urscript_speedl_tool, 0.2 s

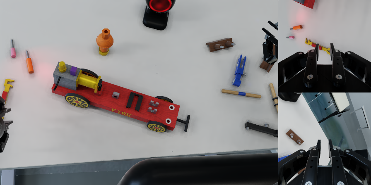R 460 641 518, -14 47 87, 42 -77 48, 19. L -198 777 276, 8 86 51, 14 49 -86, 27. Camera 883, 15 89 42, 99 -16 0

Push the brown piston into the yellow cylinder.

speedl(in_tool([0.000, 0.000, 0.000, 0.00, 0.00, 0.00]), a=5) # right
rq_move(194) # right
speedl(in_tool([-0.124, 0.060, -0.007, -0.73, -0.21, 1.08]), a=5) # left
rq_move(171) # left
